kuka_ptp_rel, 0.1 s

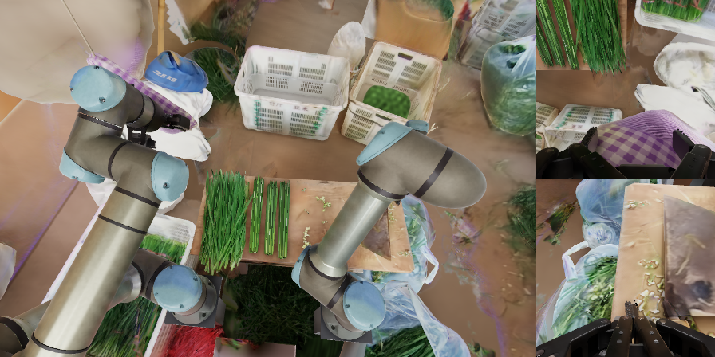R joints 56 -61 101 -107 -109 -34, 434 -483 19, -50 -4 -86, -8 100 0, 1. L joints 73 -127 112 -104 -82 -15, 375 313 438, 51 0 -86, -1 100 0, 88. Camera -127 2 1028, 52 3 -85, 8 -100 1

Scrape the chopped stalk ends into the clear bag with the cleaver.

R: PTP_REL {A1 0.31, A2 -0.89, A3 -0.71, A4 1.73, A5 0.12, A6 0.28}
R: GRIP(42.3)
